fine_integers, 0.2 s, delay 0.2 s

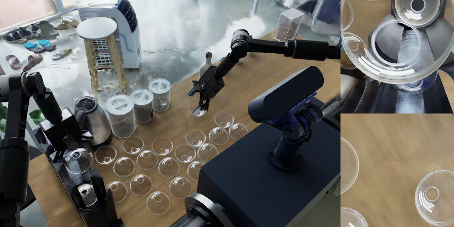R 521 -238 185, 35 27 -90, 86 -46 20, 83. L 506 295 283, 0 -7 -100, -3 100 -7, 74. Camera -120 393 1114, 53 -42 -74, -62 -79 0
52072,-23817,18475,-25590,-16055,-6930,8316,50615,29529,28309,-415,31363,-1048,7374

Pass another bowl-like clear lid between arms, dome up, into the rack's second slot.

52346,-25758,16930,-25572,-18000,-6430,8439,50638,30070,28049,443,31327,-178,7310
